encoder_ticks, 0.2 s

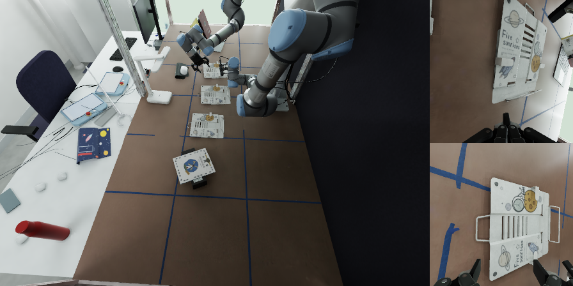R joints 48 -45 69 -115 139 111, 509 -272 55, -52 -8 -85, -84 -11 53, 88. L joints -15 -148 -61 -151 -103 -100, 287 -235 59, 0 -69 -73, 18 -72 67, 0. Camera 375 1096 1008, 2 -55 -84, -100 -3 0
2597,1538,2831,738,3627,3312,88,1882,362,1353,335,871,910,0

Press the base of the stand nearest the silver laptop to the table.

2597,1538,2831,738,3627,3312,88,1884,360,1356,332,871,909,0
